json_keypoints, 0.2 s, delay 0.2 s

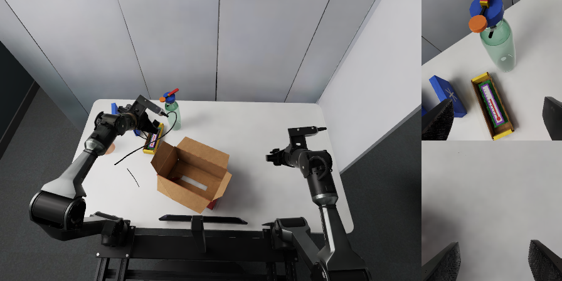R 222 -292 259, 54 3 -84, 7 -100 2, 59. L 367 205 260, 65 -18 -74, -46 -87 -19, 78. Camera -158 -40 978, 51 1 -86, 2 -100 0
{"right": {"points": [158.0, -294.7, 360.3, 219.5, -252.2, 258.4, 225.3, -331.3, 259.7]}, "left": {"points": [290.0, 226.0, 349.0, 345.2, 162.1, 250.7, 389.8, 247.0, 269.0]}}

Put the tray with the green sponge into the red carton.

{"right": {"points": [160.9, -292.8, 362.8, 224.5, -249.3, 262.5, 230.0, -329.1, 263.3]}, "left": {"points": [297.3, 236.9, 306.6, 348.4, 176.0, 204.3, 383.5, 267.1, 214.6]}}
